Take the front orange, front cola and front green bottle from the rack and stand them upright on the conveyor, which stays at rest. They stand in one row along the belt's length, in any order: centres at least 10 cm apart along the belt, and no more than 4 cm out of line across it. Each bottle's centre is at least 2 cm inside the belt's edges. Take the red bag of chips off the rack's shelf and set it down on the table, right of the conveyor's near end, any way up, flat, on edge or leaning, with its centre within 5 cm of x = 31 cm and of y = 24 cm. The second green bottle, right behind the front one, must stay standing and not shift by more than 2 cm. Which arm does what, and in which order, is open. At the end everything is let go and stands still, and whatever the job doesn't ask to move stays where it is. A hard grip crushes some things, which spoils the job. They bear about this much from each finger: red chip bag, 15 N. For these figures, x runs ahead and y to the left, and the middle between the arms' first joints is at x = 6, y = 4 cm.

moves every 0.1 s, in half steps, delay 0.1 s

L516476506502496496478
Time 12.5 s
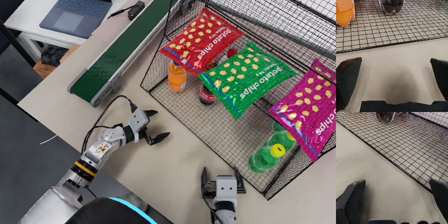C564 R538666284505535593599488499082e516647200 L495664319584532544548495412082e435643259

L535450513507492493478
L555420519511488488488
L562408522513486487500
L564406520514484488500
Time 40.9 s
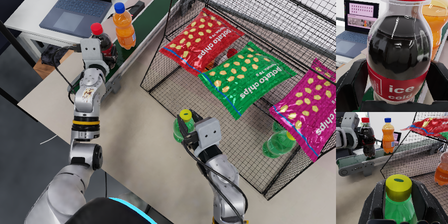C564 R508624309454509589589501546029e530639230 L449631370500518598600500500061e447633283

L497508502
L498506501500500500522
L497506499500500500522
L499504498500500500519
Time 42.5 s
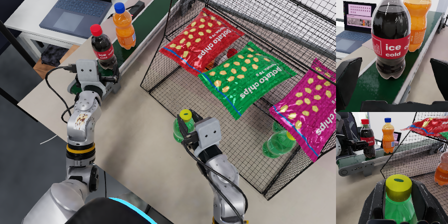C564 R508624309454509589589501546029e530639230 L451630351506515599600501494081e444642268

L547510436507530496500
L552508437509532496500
L554508436511532495500
L552510437509530496500
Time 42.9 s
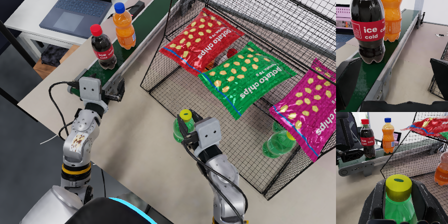C564 R508624309454509589589501546029e530639230 L457633341521513597598500479081e441645259

L555508438508530495500
L557508437509532496500
L551510440509530496500
L553510442507532496500
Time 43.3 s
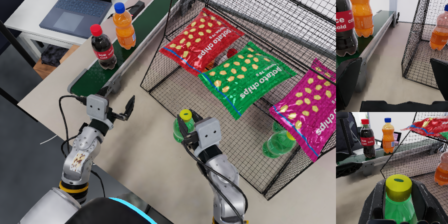C564 R508624309454509589589501546029e530639230 L466636330538508592592500462081e438645247

L558510438505536497500
L545508452503528498500
L545510452501530497500
L551514447499534498500
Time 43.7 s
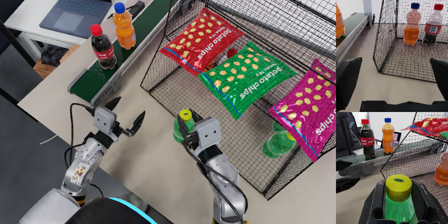C564 R508624309454509589589501546029e530639230 L476637320557504582582500443081e436644240

L540514455499528498500
L544514454499528498500
L548518452497530499500
L540518459496526501500
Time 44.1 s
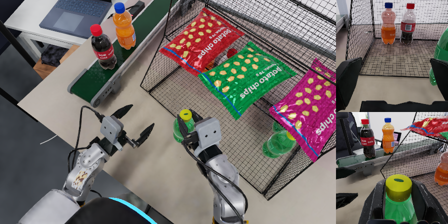C564 R508624309454509589589501546029e530639230 L484638312571503570570500428081e435643238

L537518461497524499500
L534516464497522499500
L532518465497522499500e486494500
L527516468496518501500e487494502
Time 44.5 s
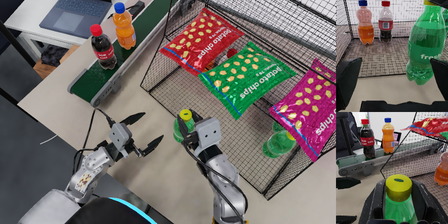C564 R508624309454509589589501546029e530639230 L490640307580503560560501420081e434643238

L516514477496512501500
L512510482494508499500
L511510483496508498500
L512510482496508498500
